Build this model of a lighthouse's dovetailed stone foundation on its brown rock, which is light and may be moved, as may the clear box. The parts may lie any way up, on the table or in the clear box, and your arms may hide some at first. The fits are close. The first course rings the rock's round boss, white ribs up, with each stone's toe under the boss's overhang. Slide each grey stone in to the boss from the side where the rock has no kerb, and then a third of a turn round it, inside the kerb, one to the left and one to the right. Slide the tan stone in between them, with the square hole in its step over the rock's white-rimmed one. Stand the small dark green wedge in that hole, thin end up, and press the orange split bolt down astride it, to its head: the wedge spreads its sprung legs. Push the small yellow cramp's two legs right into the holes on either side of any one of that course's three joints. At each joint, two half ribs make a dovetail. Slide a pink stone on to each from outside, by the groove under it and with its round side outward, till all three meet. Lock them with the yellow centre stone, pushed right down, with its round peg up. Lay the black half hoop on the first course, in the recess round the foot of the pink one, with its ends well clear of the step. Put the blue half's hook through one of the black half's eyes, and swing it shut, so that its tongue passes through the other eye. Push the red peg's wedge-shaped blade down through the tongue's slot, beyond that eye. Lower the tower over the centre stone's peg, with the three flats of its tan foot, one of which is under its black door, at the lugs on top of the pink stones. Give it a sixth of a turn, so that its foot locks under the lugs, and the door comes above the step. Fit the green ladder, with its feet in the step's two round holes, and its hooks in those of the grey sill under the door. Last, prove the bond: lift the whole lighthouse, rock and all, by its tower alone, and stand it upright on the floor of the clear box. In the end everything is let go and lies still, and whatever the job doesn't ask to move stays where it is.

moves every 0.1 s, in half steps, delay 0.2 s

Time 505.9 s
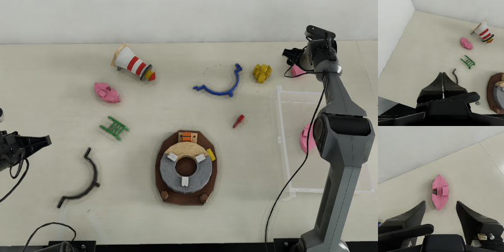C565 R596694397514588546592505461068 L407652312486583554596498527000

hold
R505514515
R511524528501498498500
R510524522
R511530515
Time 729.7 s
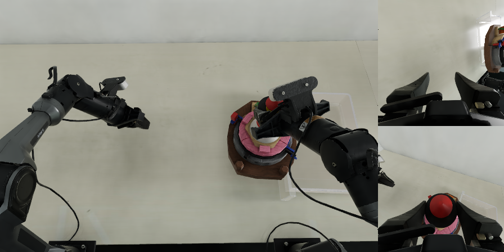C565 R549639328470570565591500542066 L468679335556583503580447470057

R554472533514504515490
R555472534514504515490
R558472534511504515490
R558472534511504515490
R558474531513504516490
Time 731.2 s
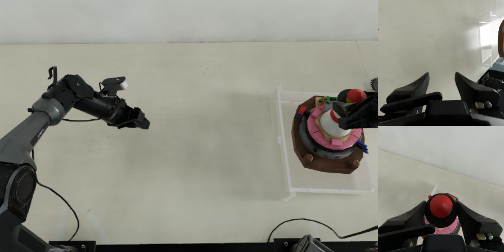C565 R592639333474570566592498539066 L468679335556583503580447470057

R504474527514502520490
R501474527514502520490
R499472526516502519490
R498472524516502519490
R499472526516502519490
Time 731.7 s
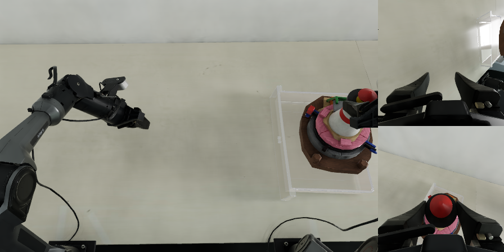C565 R597639333474570566593499538066 L468679335556583503580447470057

R495472527516502519490
R488472526516500519490
R484472525517500520490
R481472526516500521490
R481474526516500521490
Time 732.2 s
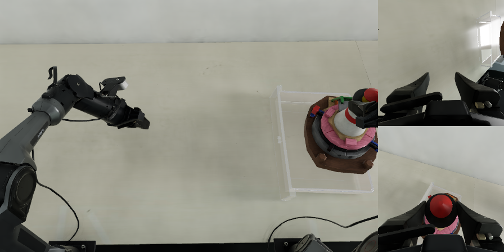C565 R600639333474571566593498538066 L468679335556583503580447470057

R481474526514502520490
R481474523514502517490
R484476518514502515490
R487480515511502512490
R490486512508500509490
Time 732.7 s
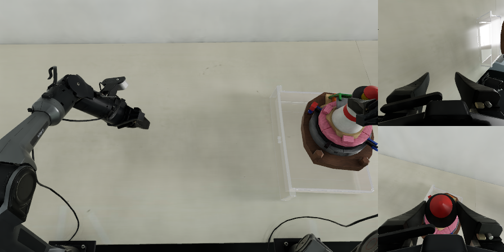C565 R599637335471567568593502537066 L468679335556583503580447470057

R494492508505500507490
R497496503
hold
hold
hold
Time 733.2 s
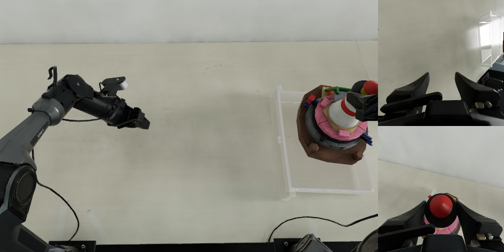C565 R598635336469563571593504537066 L468679335556583503580447470057

R505516497499502502490
R510532495499502504490
R514550493498502506490
R516560493498502506490
R514562496
R510562498499500504490
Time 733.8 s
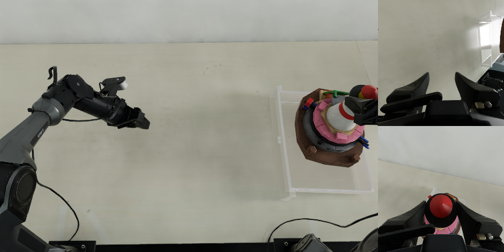C565 R599642335467563570593507537066 L468679335556583503580447470057

R504560498
R500560497
R495556496
R493550496
R491542495500498506490
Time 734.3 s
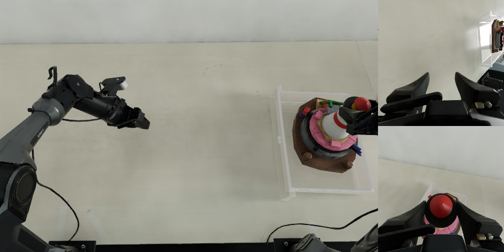C565 R602654336469563571593506535066 L468679335556583503580447470057

R488530495499496507490
R487522494499494507490
R484518494499494504490
R482518493499494504490
R482518493498494506490
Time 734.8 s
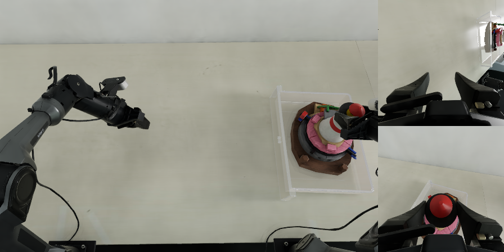C565 R603661336470562572594506534066 L468679335556583503580447470057

R482520493498494506490
R480520493498492506490
R480520493498492506490
R478516492498492506490
R477516491498490506490
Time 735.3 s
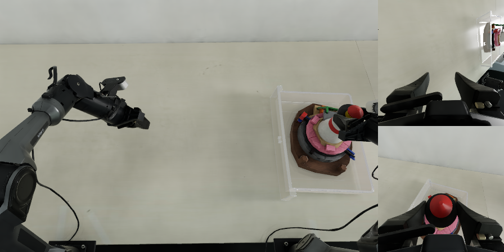C565 R603663336470562573594506533066 L468679335556583503580447470057

R478516489496490505490
R478516489496490505490
R478516489496490505490
R478516489496490505490
R479514490496492505490
R479514490496492505490
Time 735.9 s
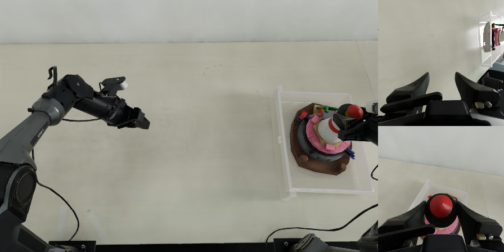C565 R603663336471561573594506533066 L468679335556583503580447470057

R481514492496492505490
R484512491496494505490
R487512491496496505490
R489512491496496505490
R492510494495498503490
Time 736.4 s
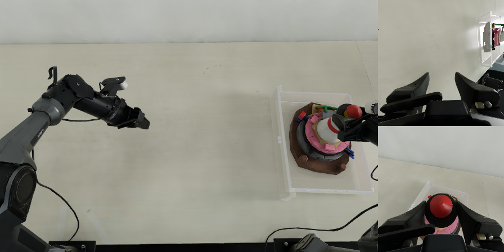C565 R602663336469560573593506535066 L468679335556583503580447470057

R494510495
R495510496
R497508495
R497508495
R495508496
R495508496
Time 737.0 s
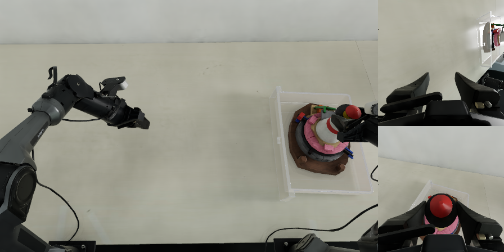C565 R602663336468560573593506535066 L468679335556583503580447470057

R497506497
R497506497
R497506497
R497504497
R498504499
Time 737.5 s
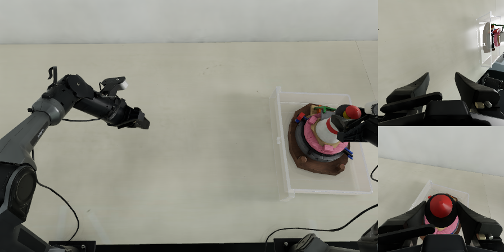C565 R602663336468561573593507535066 L468679335556583503580447470057

R498504499
R498504499
R498504499
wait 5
R498504499
R498506499
R498506499
R498506499
R498506499500500500528
R498506499500500500528
R504502501501500498518
R518488510505504494500
R519486511506504492500
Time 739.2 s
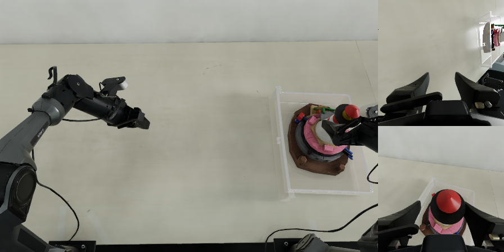C565 R598666334464562570592511537093 L468679335556583503580447470057

R518486510505504494500
R518488510505504494500
R516490509504504495500
R513492506504504495500
R515482489
R519470472
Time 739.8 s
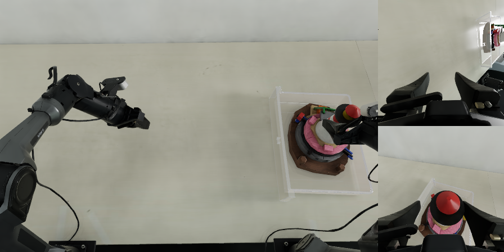C565 R599665335465562571592509537093 L468679335556583503580447470057

R521456457
R516450448
R514446441500502494500
R516442438499508489500
R516432438501516480500
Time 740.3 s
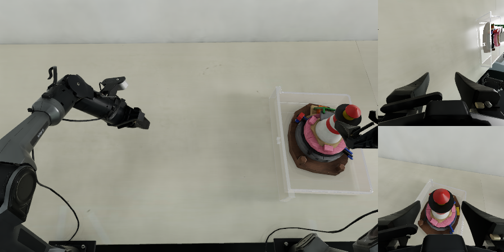C565 R605655327470561574594505534093 L468679335556583503580447470057

R518426439504522474500
R518426442505524473500
R518430445505526473500
R516444453504524480500
R513456461503520484500
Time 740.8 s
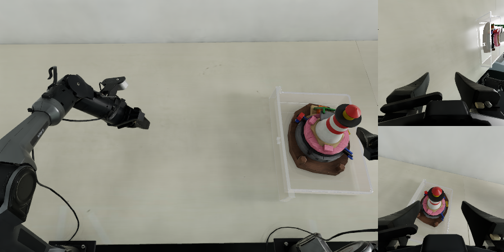C565 R609641317492561579597487521093 L468679335556583503580447470057

R508476475502512491500
R503490487500506497500
R499498492
R498500493
R498500493
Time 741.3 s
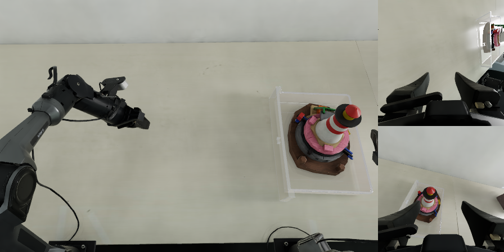C565 R611635313502559581597479513093 L468679335556583503580447470057

R498500493
R500502494
hold
hold
hold
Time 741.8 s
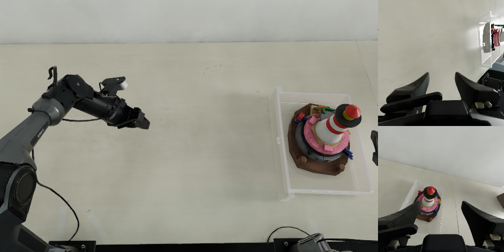C565 R611635312502559580597480512093 L468679335556583503580447470057

hold
hold
hold
hold
hold
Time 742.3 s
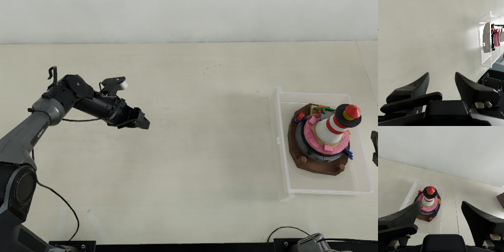C565 R611635312502560580597480512093 L468679335556583503580447470057

hold
hold
hold
hold
hold
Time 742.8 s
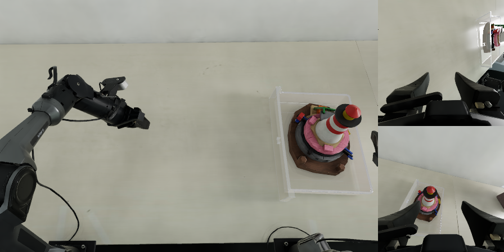C565 R611635312502560580597480512093 L468679335556583503580447470057

hold
hold
hold
hold
hold
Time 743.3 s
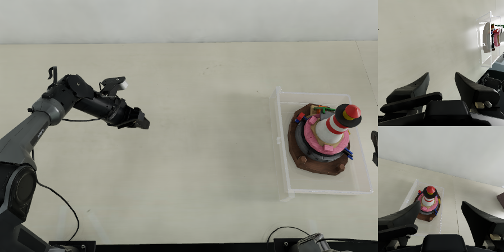C565 R611635312502560580597480512093 L468679335556583503580447470057

done
